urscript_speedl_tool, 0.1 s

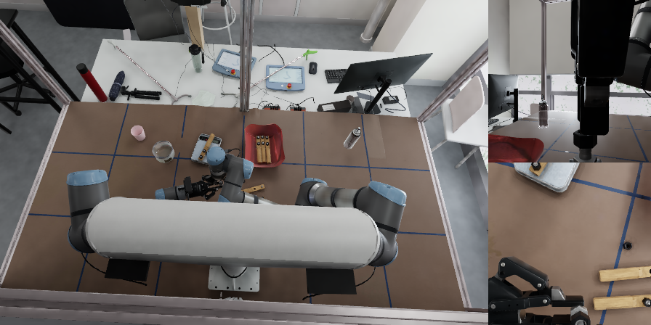R -97 1333 511, 0 100 0, 98 0 20, 34. L -103 1387 514, 98 0 21, 21 0 -98, 21. Camera 1609, 1 91 42, 100 -2 0

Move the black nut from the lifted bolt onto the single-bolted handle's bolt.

speedl(in_tool([-0.002, 0.005, 0.017, 0.00, 0.00, 0.00]), a=5) # right
rq_move(157) # right
speedl(in_tool([0.000, 0.000, 0.000, 0.00, 0.00, 0.00]), a=5) # left
rq_move(255) # left
